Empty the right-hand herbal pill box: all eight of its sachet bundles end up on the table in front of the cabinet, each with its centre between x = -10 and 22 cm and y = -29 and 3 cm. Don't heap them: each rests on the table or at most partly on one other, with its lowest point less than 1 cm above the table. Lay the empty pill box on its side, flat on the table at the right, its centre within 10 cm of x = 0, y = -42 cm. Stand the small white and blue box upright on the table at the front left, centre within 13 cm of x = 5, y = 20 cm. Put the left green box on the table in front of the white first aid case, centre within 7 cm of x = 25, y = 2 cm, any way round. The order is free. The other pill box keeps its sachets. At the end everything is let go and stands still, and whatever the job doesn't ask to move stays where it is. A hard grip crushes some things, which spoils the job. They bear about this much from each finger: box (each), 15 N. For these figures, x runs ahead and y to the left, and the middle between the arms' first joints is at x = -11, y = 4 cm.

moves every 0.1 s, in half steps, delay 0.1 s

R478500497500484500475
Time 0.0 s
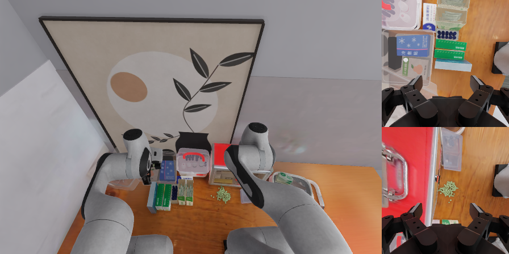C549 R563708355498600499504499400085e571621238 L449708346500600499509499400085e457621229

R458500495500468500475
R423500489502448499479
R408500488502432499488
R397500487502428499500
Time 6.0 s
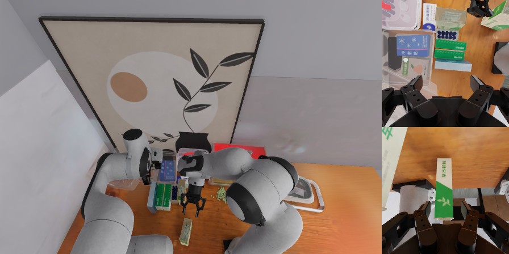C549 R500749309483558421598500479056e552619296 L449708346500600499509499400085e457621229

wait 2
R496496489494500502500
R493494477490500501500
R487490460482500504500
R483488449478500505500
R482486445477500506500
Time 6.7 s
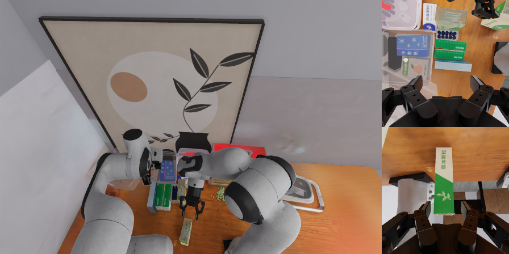C549 R499747303482550415598499479056e551620297 L449708346500600499509499400085e457621229

R483488449478500505500
R487494460487500504500
R493504471494500502500
R496504482498500501484
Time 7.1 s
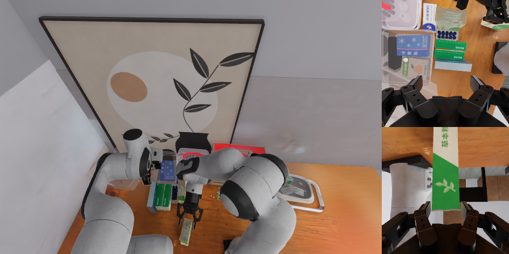C549 R496746293480537409598499479056e548621299 L449708346500600499509499400085e457621229

R496504489500500500484
R497504497501500502487
hold
hold
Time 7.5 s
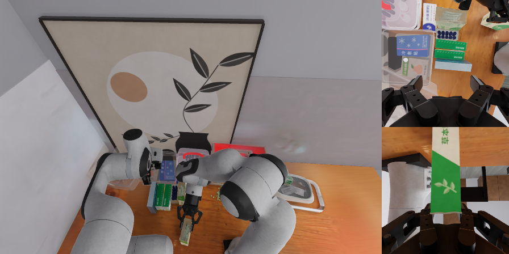C549 R496746292480537409598500479040e548621299 L449708346500600499509499400085e457621229

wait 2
R499504498
R500508500
R500510500
R498510501
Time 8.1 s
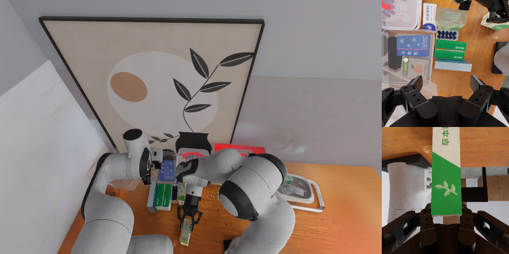C549 R495747291480537409598500479039e547621300 L449708346500600499509499400085e457621229

R500512500
R500514500
R499514498
R499512498
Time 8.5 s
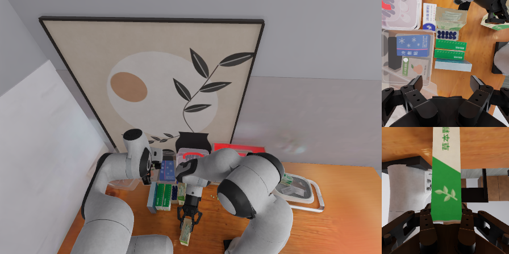C549 R495749292480537409598500479039e546622301 L449708346500600499509499400085e457621229

R499512498
R500514500
R502516499
R502518499
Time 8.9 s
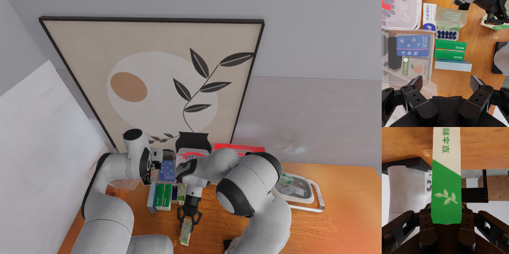C549 R495750292480536409598500479040e545623302 L449708346500600499509499400085e457621229

R502520499
R502524499
R502526499
R500500500500500500500
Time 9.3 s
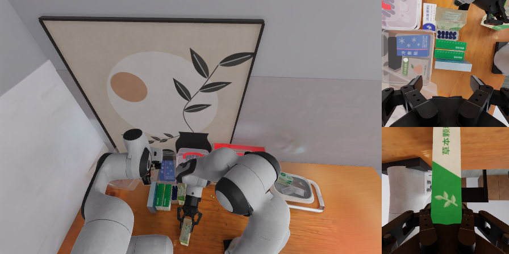C549 R495750292480535409598500479040e545623303 L449708346500600499509499400085e457621229

R500500500
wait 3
R501486502
R501472504
R514454512508502480500
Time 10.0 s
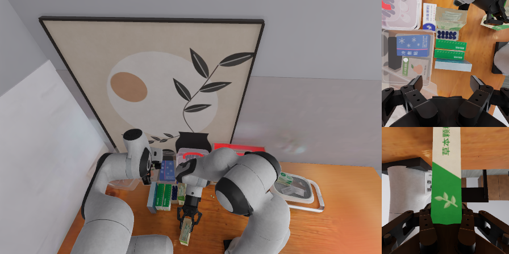C549 R495749292480536409598500479040e546622301 L449708346500600499509499400085e457621229

R530450522515502463500
R547458529527502447500
R554474531533504433500
R559484531535502428500
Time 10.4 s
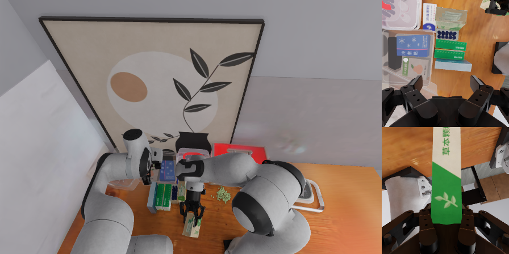C549 R504741298495557418590467472040e556616288 L449708346500600499509499400085e457621229

R557480532533502428500
R556484536535508432500
R557488538538510435500
R560506537547516443500
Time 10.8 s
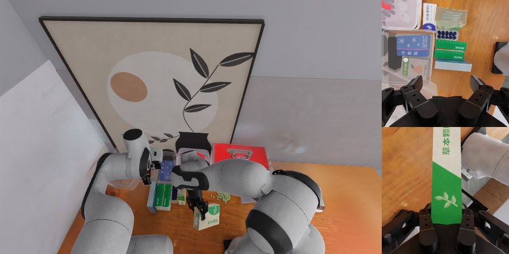C549 R514738305522571433566439457040e561614280 L449708346500600499509499400085e457621229

R558520536555522450500
R557540534562528465500
R556552530567528474500
R554558531571528479500
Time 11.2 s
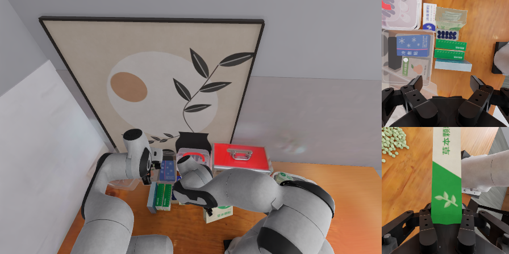C549 R526744313538584461534448422040e565614271 L449708346500600499509499400085e457621229

R554558531571528479500
R548560531561524482500
R543562528555518480500
R531562519532508483500
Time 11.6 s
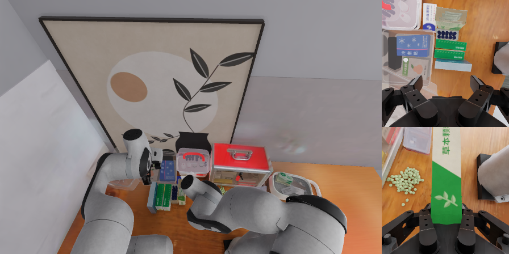C549 R536756319546589496511490401040e566614265 L449708346500600499509499400085e457621229

R519562513514496485500
R509542510503498491500
R505526509504496492500
R501506504
